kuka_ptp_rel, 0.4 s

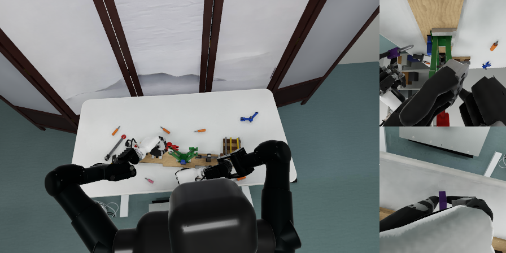R joints 89 -11 -36 95 -129 -18 -4, 267 17 48, 10 3 -99, -25 97 0, 9, tips -18 145 183, -14 175 188, -25 143 149, -46 148 144, -68 151 138. L joints -89 39 35 -100 39 29 3, 414 97 127, -11 -84 -54, 99 -14 1, 5, tips 45 125 188, 46 174 194, 49 130 149, 69 135 140, 89 138 130. Camera -7 12 1143, 47 -3 -88, -7 -100 0

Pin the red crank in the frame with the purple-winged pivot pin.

R: GRIP(0.0)
L: PTP_REL {A1 1.27, A2 0.59, A3 -1.50, A4 0.10, A5 1.21, A6 -0.65, A7 0.86}
L: GRIP(0.0)
